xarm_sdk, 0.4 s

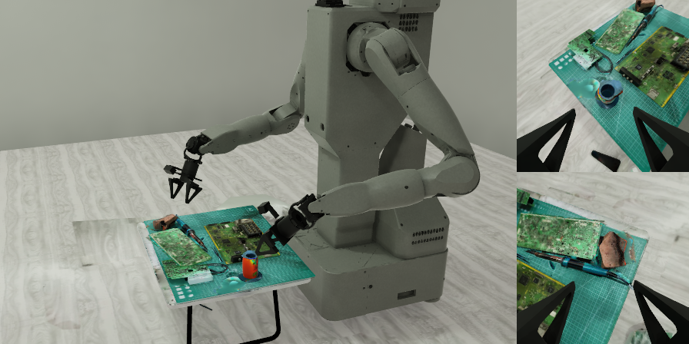R 575 -239 102, 42 29 -86, 42 -90 -10, 89. L 416 272 125, 51 -47 -72, -69 -72 -3, 89. Camera 934 1717 926, -31 -89 -34, -95 33 0
right.set_servo_cartesian([574.7, -238.7, 102.2, -173.1, -30.2, 21.3])
right.set_gripper_position(838)
left.set_servo_cartesian([416.3, 271.9, 124.5, -177.9, -44.0, -45.4])
left.set_gripper_position(842)

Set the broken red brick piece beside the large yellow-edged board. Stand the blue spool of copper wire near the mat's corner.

right.set_servo_cartesian([599.4, -254.7, 98.1, -173.5, -27.3, 23.2])
left.set_servo_cartesian([416.1, 270.7, 114.6, -179.1, -42.7, -49.3])
